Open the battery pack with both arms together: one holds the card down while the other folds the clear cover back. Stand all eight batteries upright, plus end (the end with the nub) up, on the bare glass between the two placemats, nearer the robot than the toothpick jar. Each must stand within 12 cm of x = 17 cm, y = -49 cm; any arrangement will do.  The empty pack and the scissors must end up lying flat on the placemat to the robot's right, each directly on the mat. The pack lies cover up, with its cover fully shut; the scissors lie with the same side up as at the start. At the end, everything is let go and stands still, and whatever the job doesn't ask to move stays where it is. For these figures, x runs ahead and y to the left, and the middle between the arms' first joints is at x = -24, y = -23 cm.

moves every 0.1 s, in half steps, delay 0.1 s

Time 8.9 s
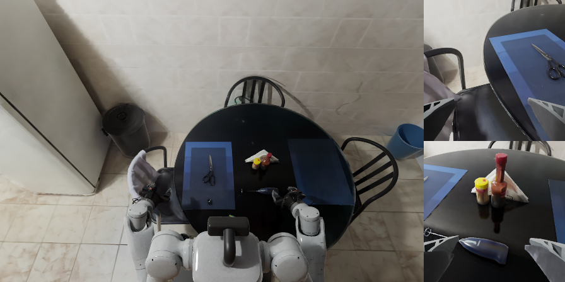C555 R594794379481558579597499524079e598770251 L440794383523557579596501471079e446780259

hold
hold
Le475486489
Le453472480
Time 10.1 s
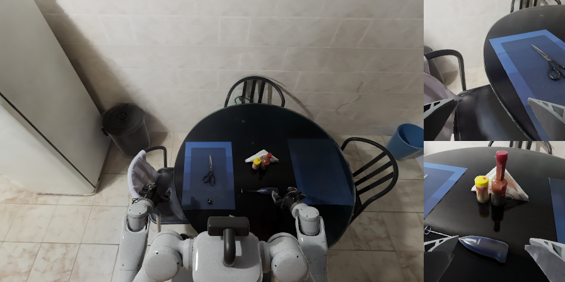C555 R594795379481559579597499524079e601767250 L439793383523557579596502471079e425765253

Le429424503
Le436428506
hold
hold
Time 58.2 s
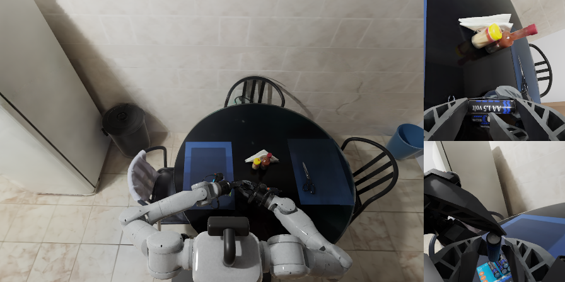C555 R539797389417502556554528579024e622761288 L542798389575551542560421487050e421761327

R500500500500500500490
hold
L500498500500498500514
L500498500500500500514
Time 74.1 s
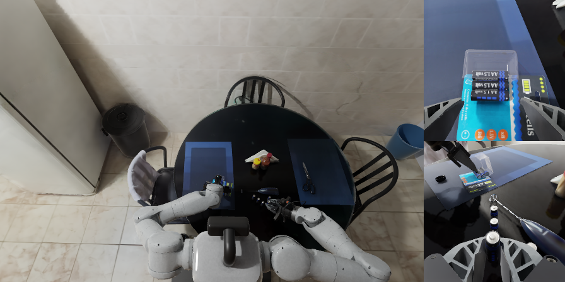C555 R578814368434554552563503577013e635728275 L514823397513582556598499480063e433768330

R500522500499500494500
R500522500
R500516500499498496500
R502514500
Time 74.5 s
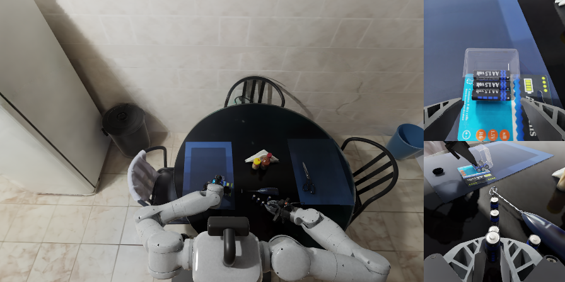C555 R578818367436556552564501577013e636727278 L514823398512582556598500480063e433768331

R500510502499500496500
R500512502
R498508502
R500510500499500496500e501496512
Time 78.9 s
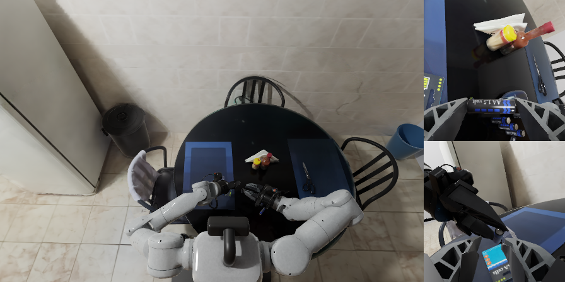C555 R546796383414509550550525583028e625717328 L538802390568559544570430485050e426771320

R522486479503484485500e511466477
R525486474505484485500e513464473
R529486471504484483500e513464466
R534490466502484481500e516464462
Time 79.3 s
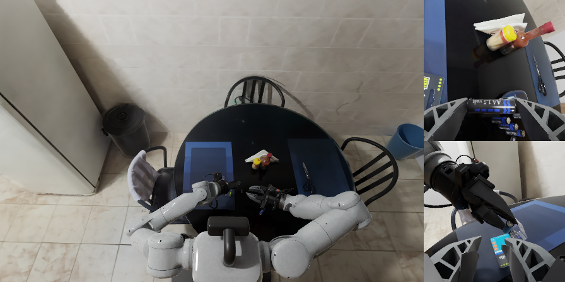C555 R551795376409520538541518589028e627710323 L538802390568559544570430485050e426771320

R535488464502482481500e515466458
R534490460500482482500e515470454
R534492460500484482500e516474450
R535496456500484480500e515478446
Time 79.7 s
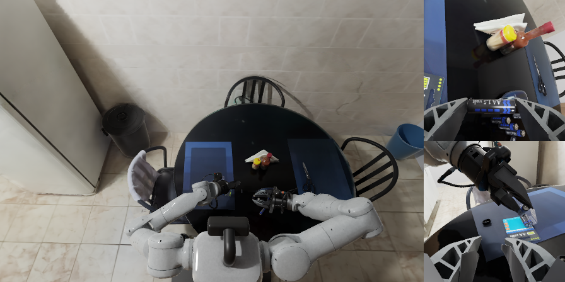C555 R558795366409533525530513594028e630703314 L538802390568559544570430485050e426771320

R533500454500484480500e514484444
R529500455500484482500e514494444
R525504456499484484500e513502444
R521506457499484484500e513508448
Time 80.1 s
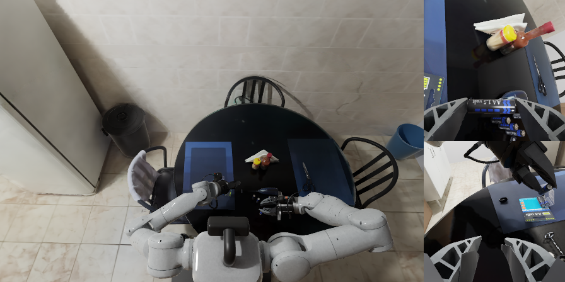C555 R565797355413548512519512597028e633701303 L538802390568559544570430485050e426771320

R515510458499482484500e512514450
R510510461499482484500e510520453
R507512466501482484500e509526457
R502514471501480484500e507530466
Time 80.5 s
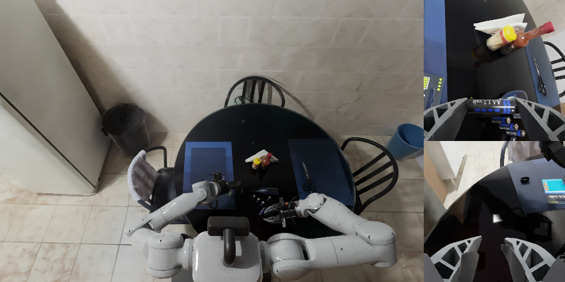C555 R570801345420560498507513599028e635704294 L538802390568559544570430485050e426771320

R497514478502480483500e507534474
R494514483502480483500e506536478
R494512489504480483500e503538487
R494512499506480482500e503538495
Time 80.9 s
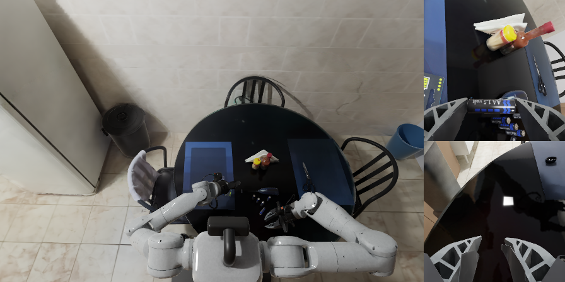C555 R571805338431571486494514599028e637711289 L538802390568559544570430485050e426771320

R493510506506480482500e501538504
R495508513508480480500e500536510
R498506519509482477500e499532516
R497502523509482477500e498528521
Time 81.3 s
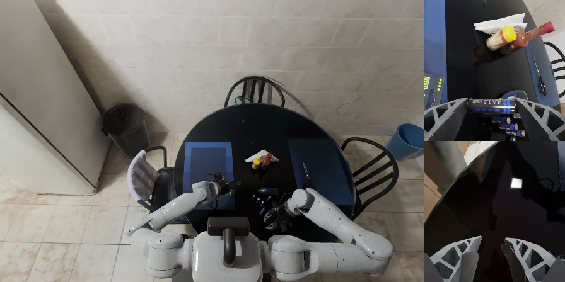C555 R572809339446582480482512598028e637718290 L538802390568559544570430485050e426771320

R500498527509482477500e497524525
R501494533512484479500e498516527
R504490538516486478500e496508529
R506486540516488478500e496502529
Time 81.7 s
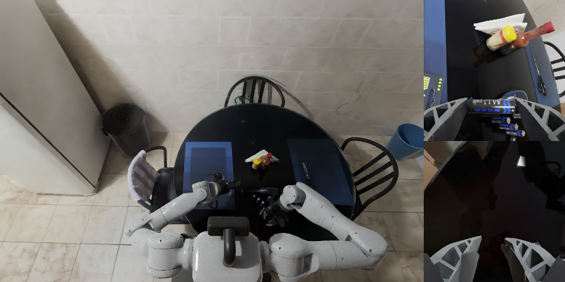C555 R573810343464591481473510596028e636723295 L538802390568559544570430485050e426771320

R507482541514490479500e497500531
R509480543514490479500e495498532
R509480541516492480500e496496528
R508480537515494483500e495494524
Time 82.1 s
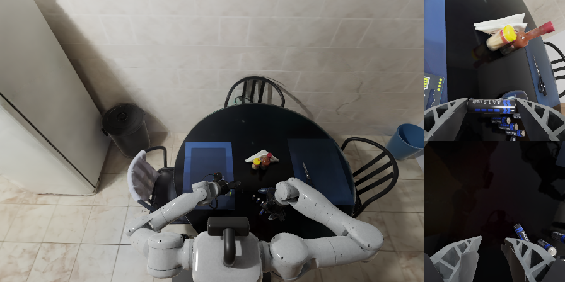C555 R576808350479597486468506595028e636723300 L538802390568559544570430485050e426771320

R507480531513494483500e495494524
R506480529511496485500e496494521
R505482523510496488500e498494517
R505484522508498490500e497494513
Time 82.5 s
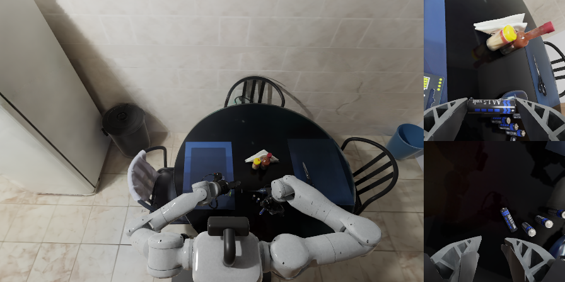C555 R579804357493600495466502594028e635722304 L538802390568559544570430485050e426771320

R501488514505498495500e498494509
R500492510e499496504
R499496504e500498502
hold
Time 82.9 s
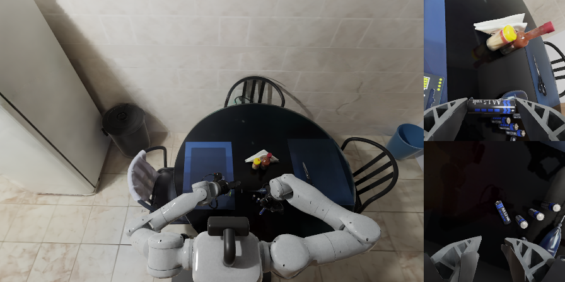C555 R579802359496600498465500594028e634721306 L538802390568559544570430485050e426771320

hold
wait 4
R492514500508488490500
R485528499514476481500
R473536487512470479500
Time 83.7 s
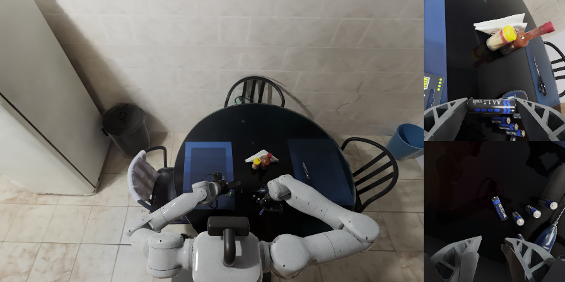C555 R579804361502600503460498592028e634722308 L538802390568559544570430485050e426771320

R475536487512470479500
R475538487512470479500
R475538487512472479500
R475542487512472479500
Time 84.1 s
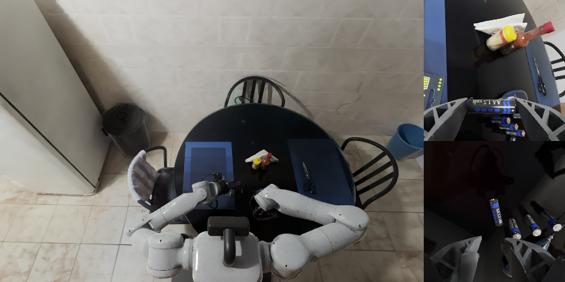C555 R575810361517597517441496581028e630725317 L538802390568559544570430485050e426771320

R477548489511470477500e463506565
R490560492506476482500e464506559
R503564505505482487500
R512560510502492491500
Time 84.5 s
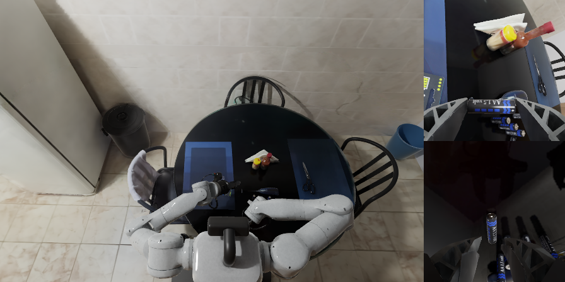C555 R571819360525593528428498569028e624727327 L538802390568559544570430485050e426771320

R511554504
R511534504
R508520500
R502510500500500500479
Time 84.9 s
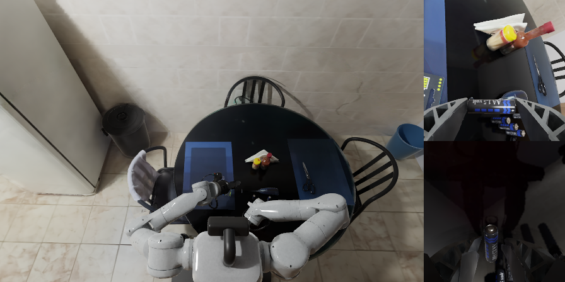C555 R574829363527591530425500567028e622731330 L538802390568559544570430485050e426771320

R502504498500500500479
R500502498500498500490
R500502498
R501502496
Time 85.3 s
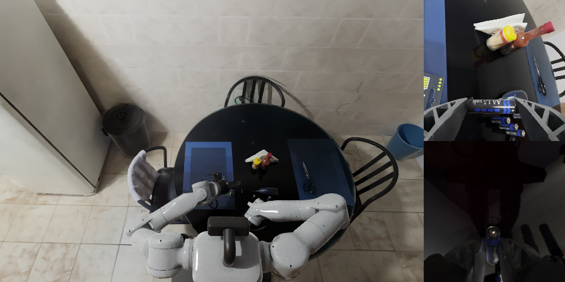C555 R574830363527591531425500566013e622731330 L538802390568559544570430485050e426771320

R501502496500500500495e497492507
R501488496498500500504e499484504
R502472498
R505462503492508510490
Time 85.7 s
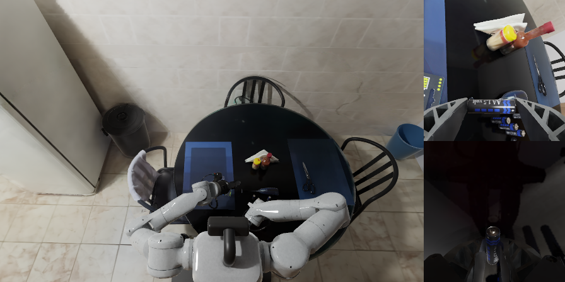C555 R574829362527592530425500566013e622729330 L538802390568559544570430485050e426771320

R510462500482516522490
R516464507481520527504
R516468509483520526500
R517476513486520528490
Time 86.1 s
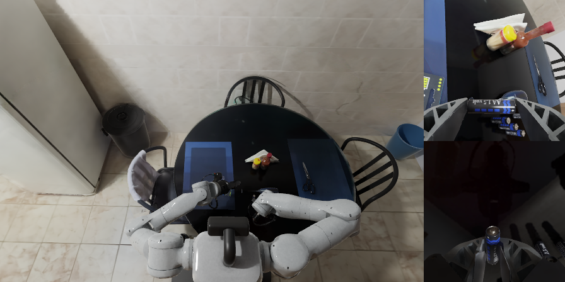C555 R575822360514598513432500573013e628724320 L538802390568559544570430485050e426771320

R515482513487522527490
R517486511487524527504
R514488509487522527500
R515490511489522527490
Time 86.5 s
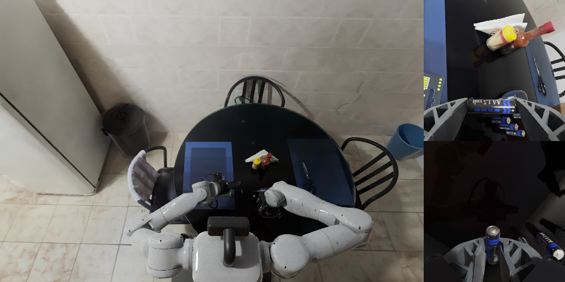C555 R577819360494600500444496583013e633722311 L538802390568559544570430485050e426771320

R515492511489522527490
R516494507487524527504
R514496507488524529500
R514498507488522529490
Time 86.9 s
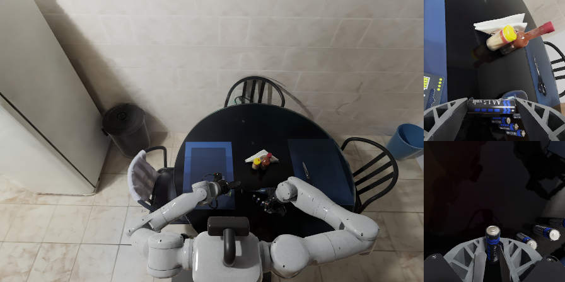C555 R578818361472596494459494591013e635722305 L538802390568559544570430485050e426771320

R513500505487522527490
R511500506489524527504
R511500506490524529500
R511502506490522529500
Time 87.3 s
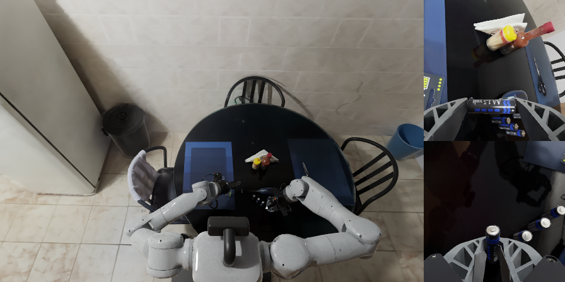C555 R579817362450586492475495597013e635722303 L538802390568559544570430485050e426771320

R509506504492522528490
R507508505492522530490
R507510503492524530504
R503512505496524528500
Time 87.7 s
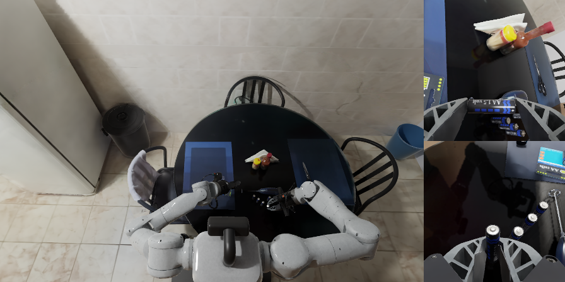C555 R579816363432573496490496599013e635723302 L538802390568559544570430485050e426771320

R499512504498522527500
R495512503498522529490
R495516503498524529490
R498518500498518521504
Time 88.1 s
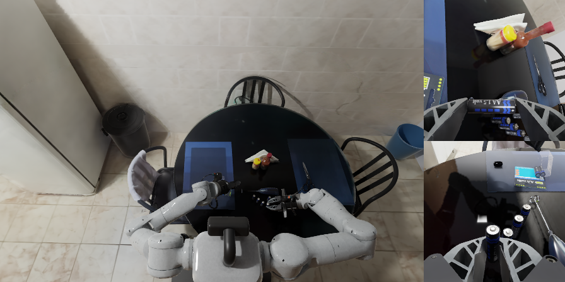C555 R578817366416554511511497599013e635726303 L538802390568559544570430485050e426771320

R500518498499510513500
R498514500500508510500
R498514500500508508490
R498514500498508509490
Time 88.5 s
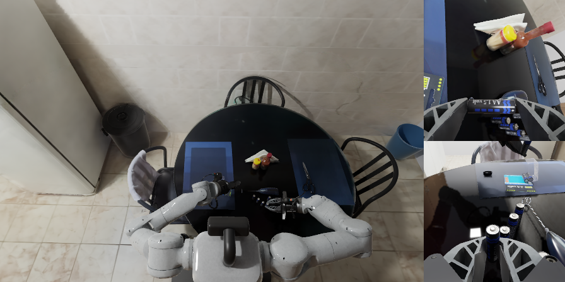C555 R578819367413545517519498598013e634728305 L538802390568559544570430485050e426771320

R496510501500506508504
R500508498
R502504498
R500502500500500500490
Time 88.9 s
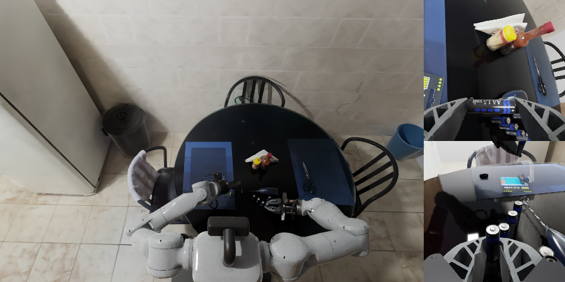C555 R577821367411541521523499597013e633730306 L538802390568559544570430485050e426771320

hold
R500502498500500500504
hold
hold
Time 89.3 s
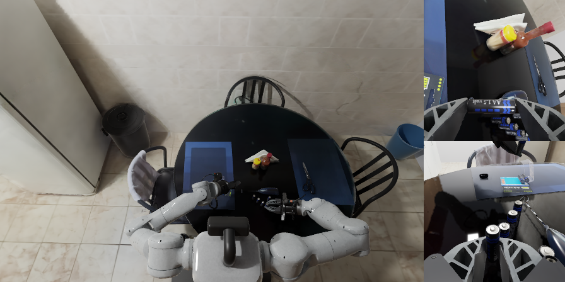C555 R577821367411541521523500597013e633730306 L538802390568559544570430485050e426771320

hold
R504510499500500500490
R508522500
R504520499498500500504
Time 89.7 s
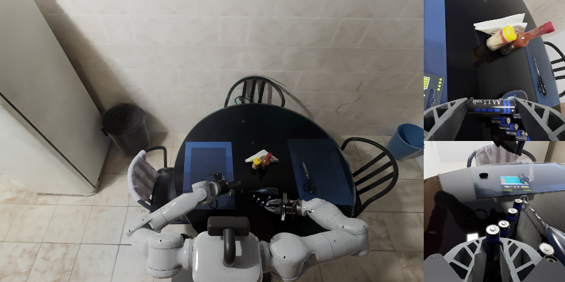C555 R578822367411541521523499597013e633731307 L538802390568559544570430485050e426771320

R500514498
R500506498500500500515
R500502500500500500515
R500500500500500500509
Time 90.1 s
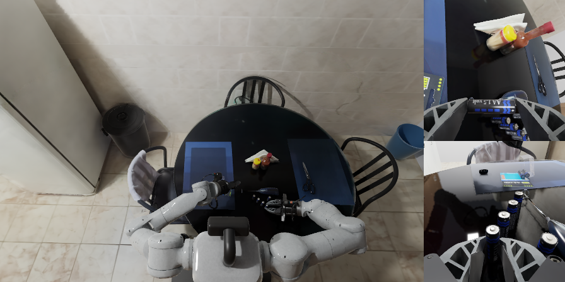C555 R578825367411541521523500597021e632733308 L538802390568559544570430485050e426771320

hold
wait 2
R502478500
R506458499
R503444505502502502500
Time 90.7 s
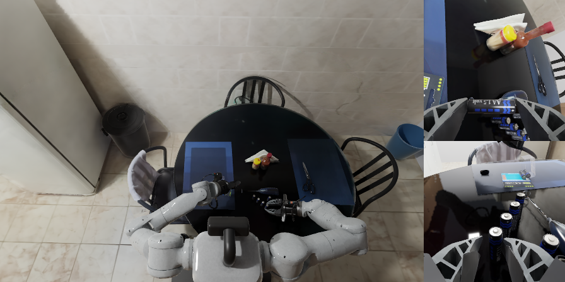C555 R578823366411541521523501597026e633731307 L538802390568559544570430485050e426771320

R500442508501502504500
R479450517500508510500
R461458529499516516500
R448466525496516521500
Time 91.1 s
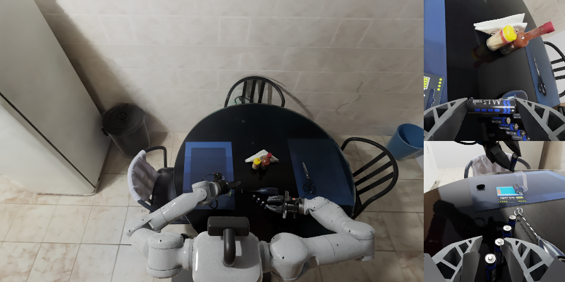C555 R576813368410536525528502596026e635727302 L538802390568559544570430485050e426771320

R448472524496518521500
R446476524496516521500 L505494497499500496500
R445474522494516522500 L511488496498500490500
R446474524494516522500 L515486493499500488500
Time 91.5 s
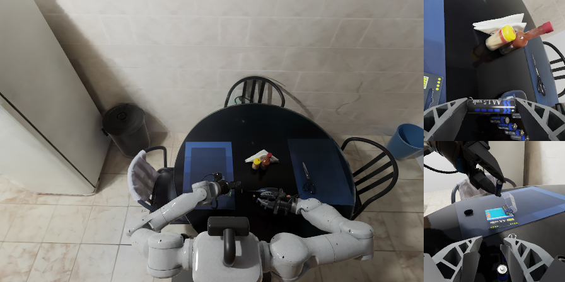C555 R567807374410525535538509592026e634728303 L538802390569558544569429485050e426771319

R445474522494516522500 L515486493497500488500
R447476522496516521500e495520505 L513488493497502488500
R454480516498512517500e497520503 L510488498498500490500
R466484511497510515500 L506494499499500494500
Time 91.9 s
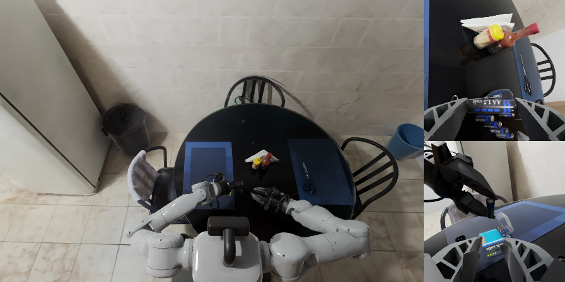C555 R557802379412513546548518586026e634731304 L541798389574552542562423486050e427772318

R481490506498506509500 L504496499
R483492506499504506500
R481490508499506506500
R479490507499504506500
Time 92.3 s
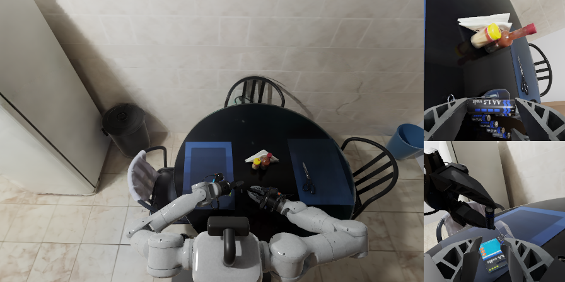C555 R552800382415507552552523582026e633733305 L542798388575550542560421486050e427772318

R485492505499504506500
R489492506499504506500
R489494504
R489494504499502504500
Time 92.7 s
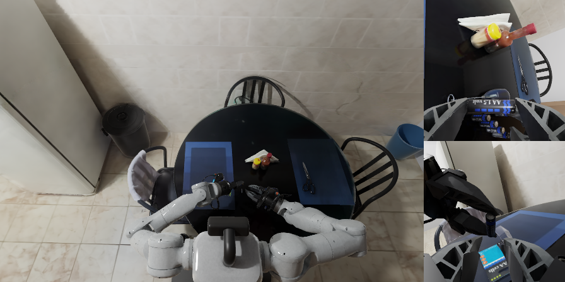C555 R549798383416504554553526581026e632734306 L542798388575550542560421486050e427772318

R489494504
R489494504499502504500
R493494504
R496496501
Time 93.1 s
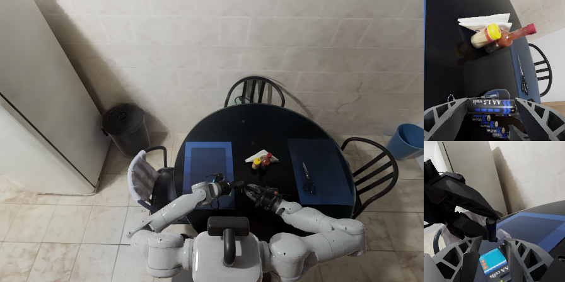C555 R548798384417502555554528580026e632735307 L542798388575550542560421486050e427772318

hold
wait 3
Re501518475
Re500536453
R503504497e498546441
